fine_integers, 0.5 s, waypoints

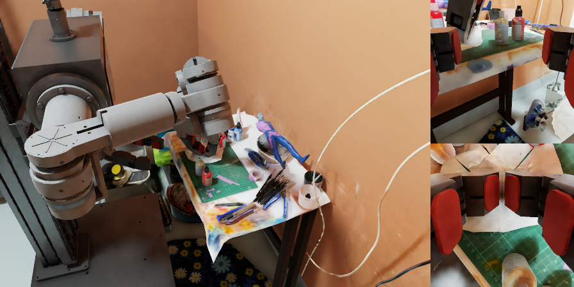R 384 109 27, 23 34 -91, 83 -56 0, 11. L 185 111 61, 85 -52 -9, -53 -85 -4, 106. Camera 139 -895 884, 22 75 -62, 96 -27 0
38447,10856,2705,-25520,-13500,-5501,1133,18461,11085,6089,20015,-6116,18572,10600

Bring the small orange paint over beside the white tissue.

39823,9644,2591,-23904,-15576,-5088,961,18817,11311,5964,20071,-6100,18606,10598
